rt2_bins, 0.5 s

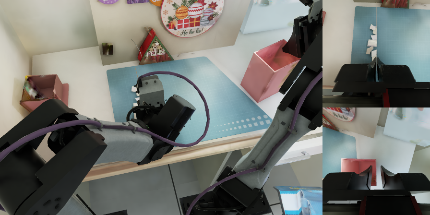R 346 -452 147, 76 24 -60, 30 -95 0, 27. L 262 -32 32, 84 2 -54, 3 -100 1, 1. Camera -120 28 706, 52 -13 -85, -21 -98 2

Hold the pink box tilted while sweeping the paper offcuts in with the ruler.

0 127 127 127 128 128 128 176 128 128 128 128 128 128 255
